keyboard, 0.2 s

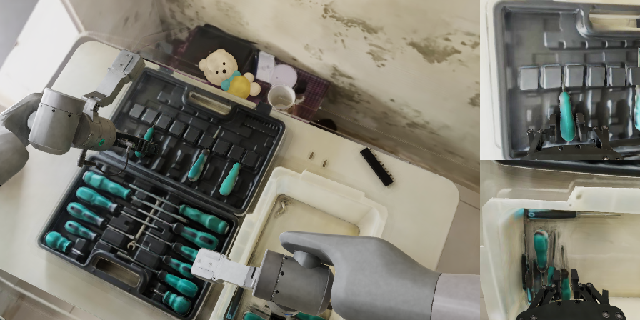R 66 893 77, 0 100 -2, 31 1 95, 14. L -190 919 380, 29 92 26, 90 -17 -40, 28. Camera 953, 0 94 35, 100 0 0

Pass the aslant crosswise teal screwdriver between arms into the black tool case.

R> w1 x1 L> d1 f1 s1
